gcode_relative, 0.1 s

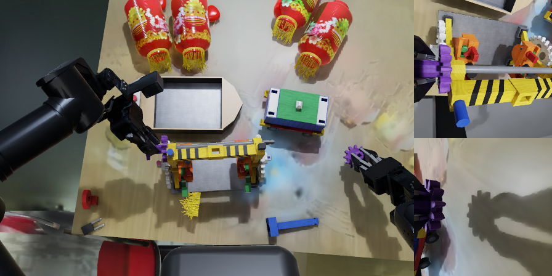R 368 -386 80, 63 32 -71, -45 89 0, 22. L 378 153 175, -46 -51 -72, -82 -6 56, 23. Camera 155 20 1162, 24 0 -97, 0 -100 0

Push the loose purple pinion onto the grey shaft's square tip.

T1 G91 G1 X-0.2 Y4.0 Z1.4 A1.6 B1.4 C-1.1 S0.0
T2 G91 G1 X0.0 Y0.0 Z0.0 A0.0 B0.0 C0.0 S0.0
